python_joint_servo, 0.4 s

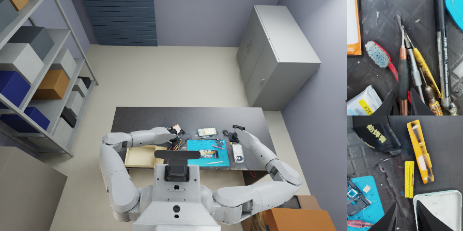R joints -44 -68 68 88 -117 -48 -40, 553 -467 58, 17 -2 -99, -15 -99 -1, 23. L joints 68 31 -103 -89 93 53 -22, 547 1 22, 12 -15 -98, -78 -63 0, 19. Camera -118 12 1424, 55 1 -83, 1 -100 0
right.servo_j([-0.762, -1.182, 1.184, 1.536, -2.048, -0.843, -0.703])
right.gripper.move(0.023)
left.servo_j([1.185, 0.540, -1.793, -1.556, 1.625, 0.928, -0.389])
left.gripper.move(0.019)

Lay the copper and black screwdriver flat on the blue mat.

right.servo_j([-0.769, -1.179, 1.182, 1.532, -2.055, -0.853, -0.710])
left.servo_j([1.184, 0.539, -1.794, -1.555, 1.625, 0.925, -0.389])
left.gripper.move(0.000)
